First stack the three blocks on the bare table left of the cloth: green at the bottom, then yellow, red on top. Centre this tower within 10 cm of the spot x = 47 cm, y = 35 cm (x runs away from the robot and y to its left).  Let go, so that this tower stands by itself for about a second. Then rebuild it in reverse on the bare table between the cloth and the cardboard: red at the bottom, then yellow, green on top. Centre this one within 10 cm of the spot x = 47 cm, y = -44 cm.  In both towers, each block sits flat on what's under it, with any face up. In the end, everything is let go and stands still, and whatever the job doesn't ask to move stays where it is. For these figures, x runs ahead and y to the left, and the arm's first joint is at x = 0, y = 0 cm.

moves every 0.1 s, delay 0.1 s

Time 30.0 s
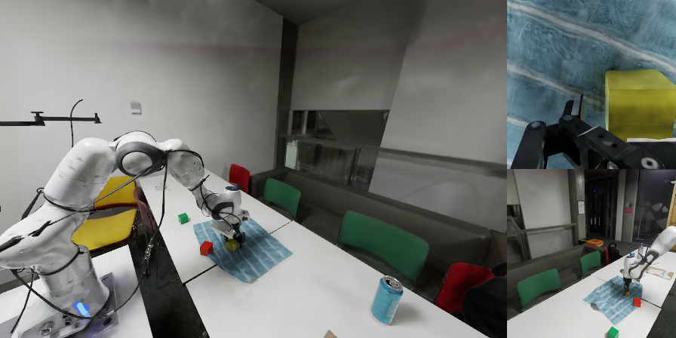C518 R477675435500600500416500554086e410532380

R498498499500500501460
R497498499500500501460
R497499499500500501460
R497499499500500501460
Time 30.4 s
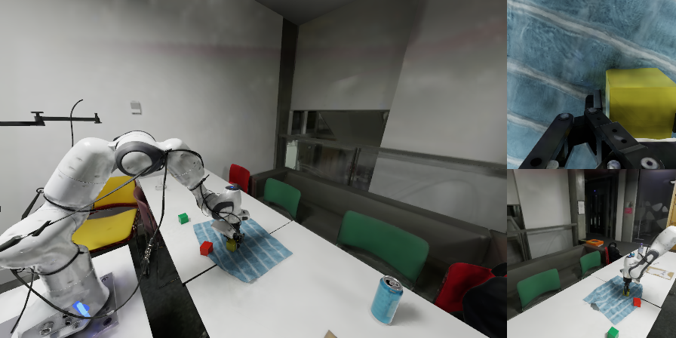C518 R477675435501600500416500554053e410532380

R497499499500500501460
R498499499500500501460
R499485499500500501460
R499471500
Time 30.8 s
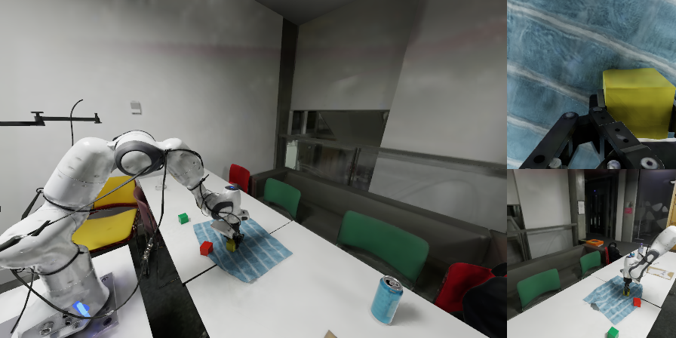C518 R477674435500600500416500554050e409531380

R499458500
R499450500
R494449501
R490450503
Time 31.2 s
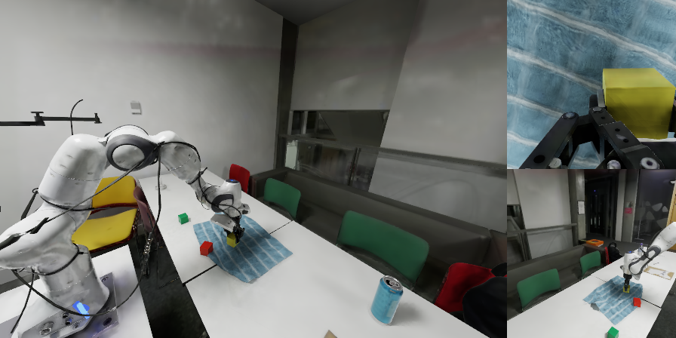C518 R477664436501600499416501554050e405526378

R478462510501500501490
R468472516
R462481519501501501490
R458489523501503501490
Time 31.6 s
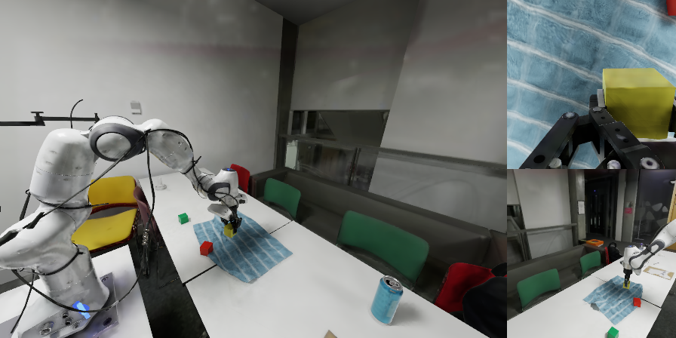C518 R472652439501600499416501554050e398520376

R457493525501505501490
R459496525501506501490
R459498526501506501490
R460498527502506500490
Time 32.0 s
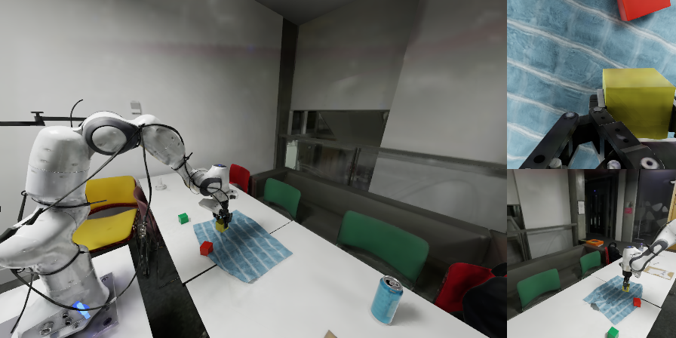C518 R459650446500600499417501556050e392516378

R462499527502506500490
R462499528502506500490
R462499529502506500490
R463499529503506499490
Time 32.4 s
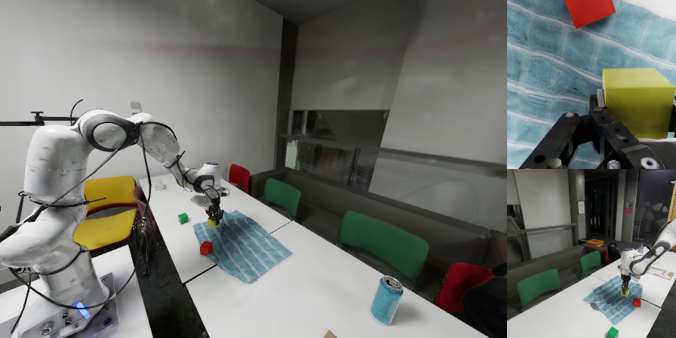C518 R447650453499600498420501560050e388515380

R462499530503506499490
R461499530503506499490
R462499530502506500490
R463499530502506500490
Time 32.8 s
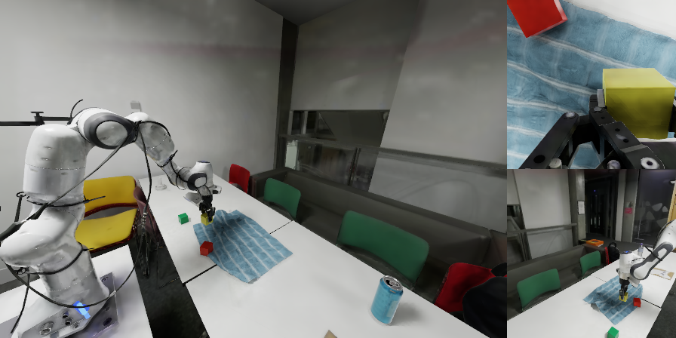C518 R435650460500600498423501564050e384514383

R463499531502506500490
R464499530502505500490
R463499530502505500490
R462500530502505500490
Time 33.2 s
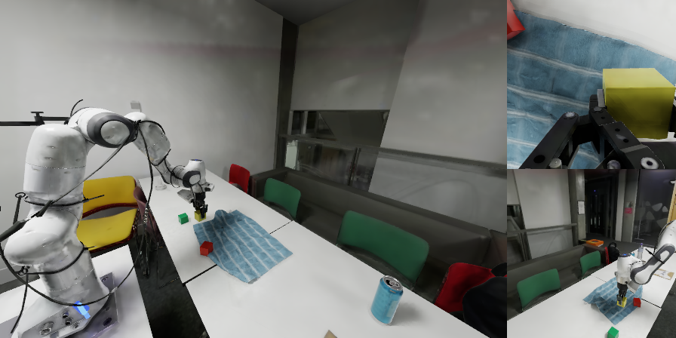C518 R423650468500600498426501567050e381514385

R463500530502506500490
R462500531502506499490
R462501532502505499490
R464501532502505499490
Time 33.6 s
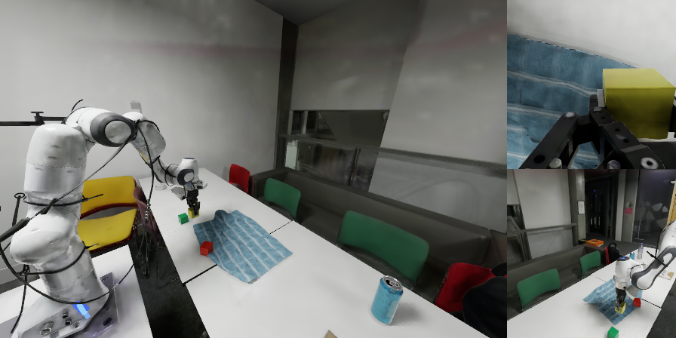C518 R410650475499600498429501570050e378514388

R466502534502505499490
R467502535502505500490
R479503530502503500490
R481505529
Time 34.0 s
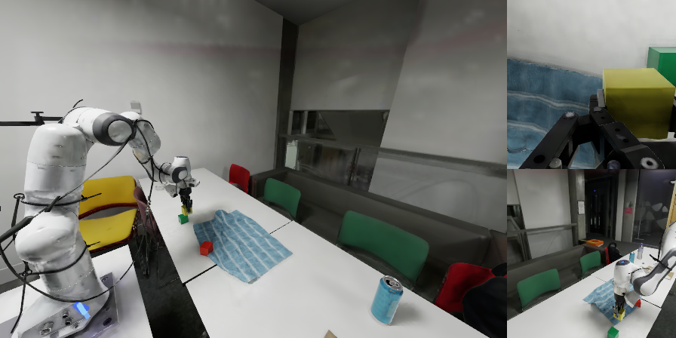C518 R398650481500600499432501573050e375514390

R484508528
R484509528
R487509525
R490511523
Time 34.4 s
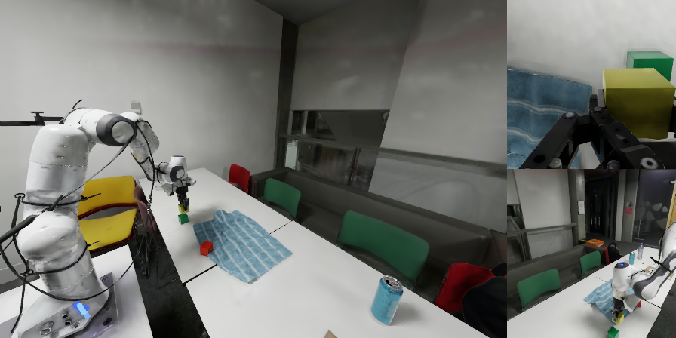C518 R392650485500600500433500574050e374515392

R492512521
R494512521
R495512520
R495512520
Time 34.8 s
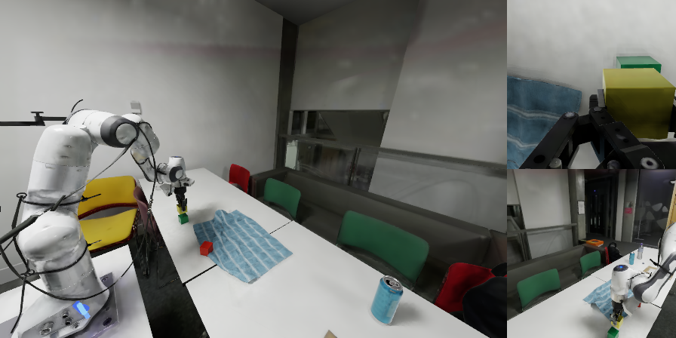C518 R388652487500600499433501574050e374516395

R496512520
R496511520
R497511520
R499509518
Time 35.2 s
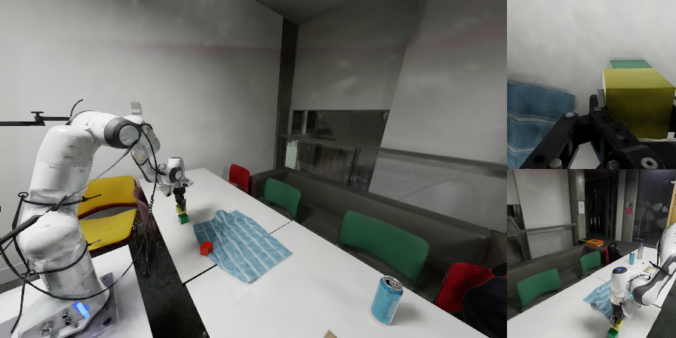C518 R386654488500600499433501574050e375517396

R501508517
R503507516
R504506516
R504506515
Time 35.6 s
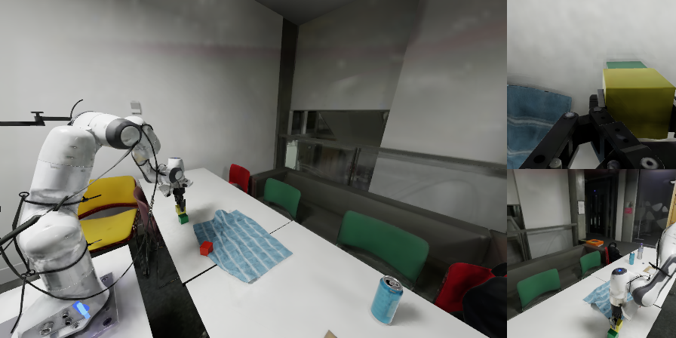C518 R385655489499600499433501574050e375518397

R504506515
R503506513
R502505509
R501503505
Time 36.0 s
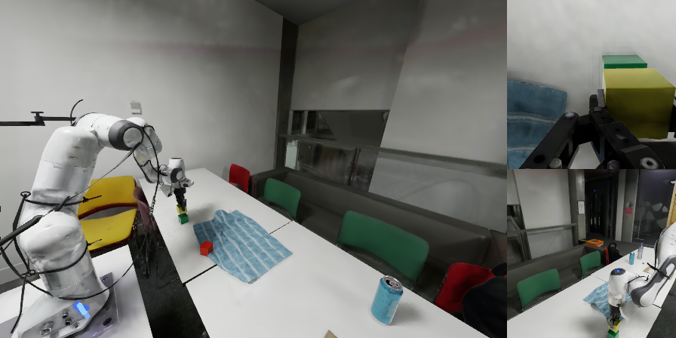C518 R386656492500600500433500574050e376519399

R500500502
hold
R500497499
R500498498
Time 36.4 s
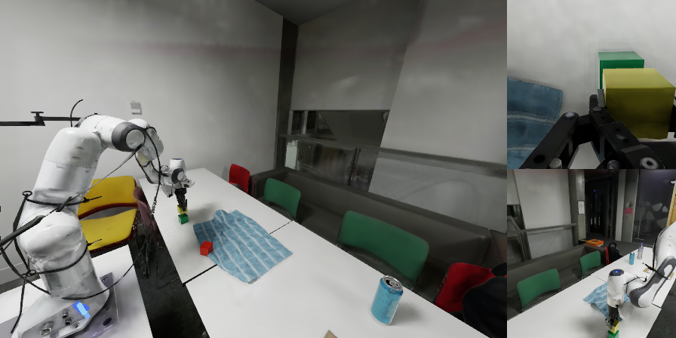C518 R386657493499600500433499574050e376520400

R500498497
R500498497
R500498497
R500498497
R500498497
R500498497
R500503497
R500508496
R500512496
R499514497
R498515499
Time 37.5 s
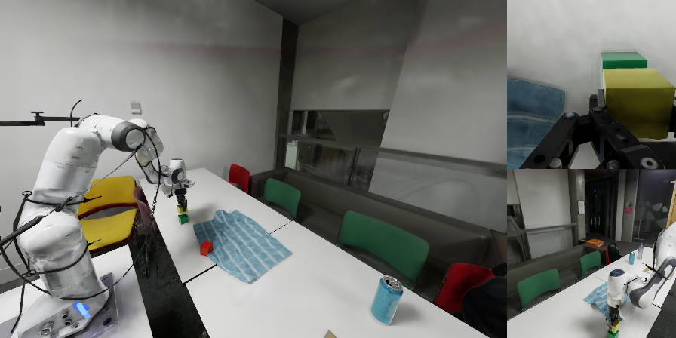C518 R386657492500600500433500574050e376520400

R498516500
R498517501
R498516502
R498513502
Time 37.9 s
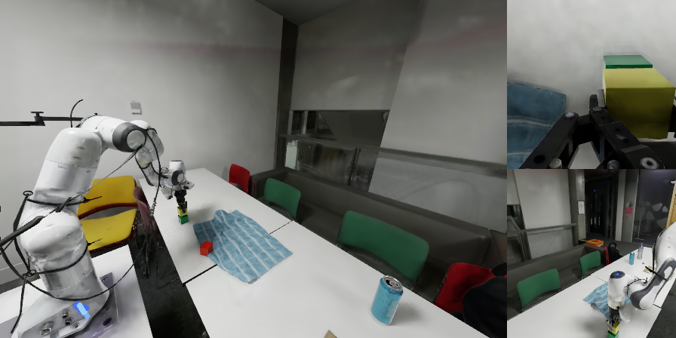C518 R386660492501600500433501574050e376521401

R498510502
R499508503
R499507503
R499507503
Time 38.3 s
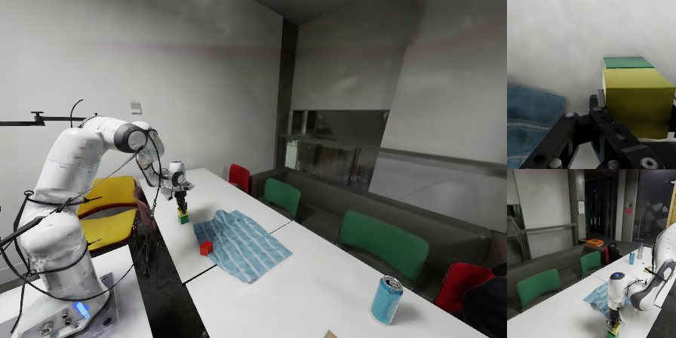C518 R386661492500600500433500574050e377522401

R499506502
R499505502
R500502502
hold
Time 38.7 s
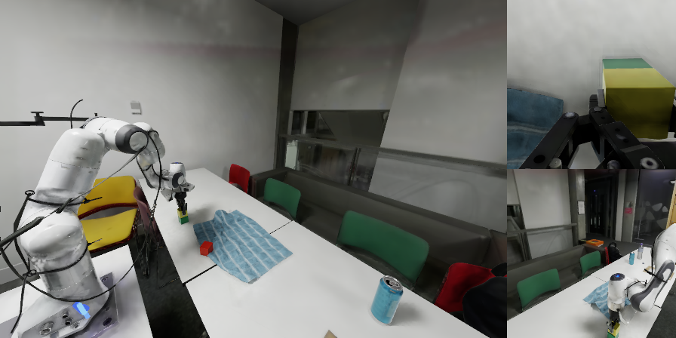C518 R386662492500600500433500574050e377523402

R501499502
R501498502
R501499502
hold
hold
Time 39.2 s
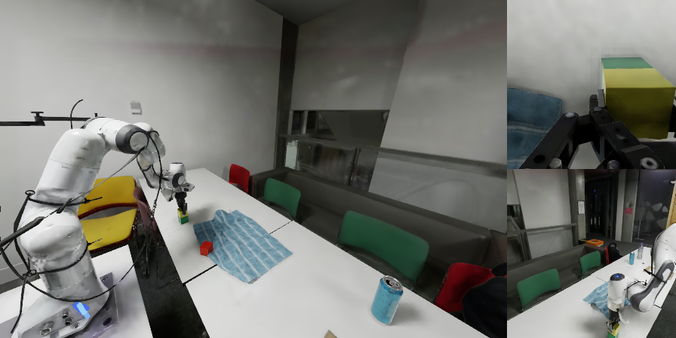C518 R386663492500600501433499574050e377523402

hold
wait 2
R500500499499500500538
R500500499499500500538
R500499499499500500538
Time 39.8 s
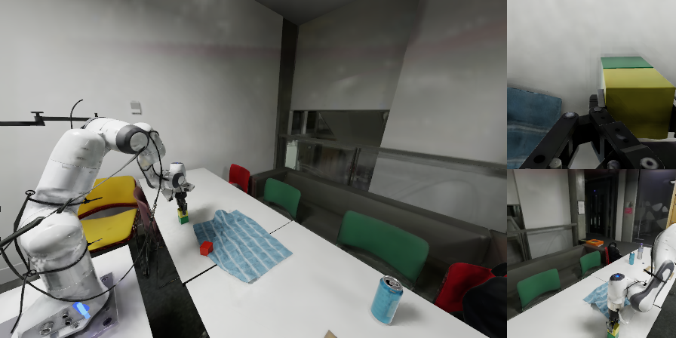C518 R386663493500600501433499574053e378523403

R500499499499500500531
R500485499499500500522
R500471499499500500513
R502459495
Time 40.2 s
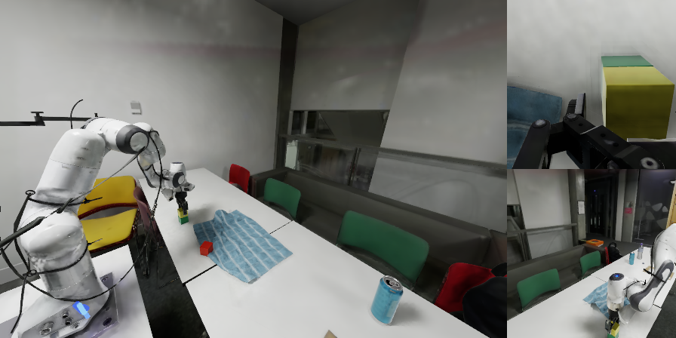C518 R387662493500600500433500574085e377522402

R502451490
R509455478500497501500
R516464468500494502500
R522478457500491502500
